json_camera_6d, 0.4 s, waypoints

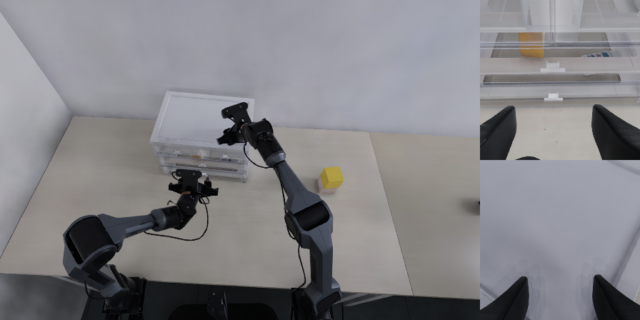R -19 -94 953, -31 -9 95, 89 -37 26, 50. L -149 70 987, 7 -38 92, 99 11 -3, 59. Camera 1016, 3 -53 -84
{"right": {"position": [-0.019, -0.094, 0.953], "rotation": [-0.328, -0.925, -0.194, 0.891, -0.371, 0.261], "gripper": 0.050}, "left": {"position": [-0.149, 0.070, 0.987], "rotation": [0.086, -0.919, -0.385, 0.994, 0.106, -0.030], "gripper": 0.059}}

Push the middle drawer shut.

{"right": {"position": [-0.009, -0.097, 0.916], "rotation": [-0.305, -0.915, -0.263, 0.890, -0.372, 0.263], "gripper": 0.050}, "left": {"position": [-0.150, 0.071, 0.986], "rotation": [0.087, -0.919, -0.385, 0.994, 0.105, -0.027], "gripper": 0.060}}
